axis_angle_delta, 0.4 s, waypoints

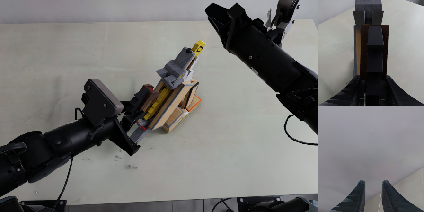R 365 -126 388, 84 55 -4, 21 -39 -90, 18. L 222 43 247, 58 -64 -50, -75 -67 -2, 27. Camera 4 0 717, 44 -3 -90, -2 -100 2

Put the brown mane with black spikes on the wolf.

right position: -3.2 2.0 -2.4; rotation: -0.64 -0.34 0.69 15.1; gripper: 1.7
left position: 0.5 -0.6 -6.7; rotation: -0.57 0.38 0.73 1.8; gripper: 0.0
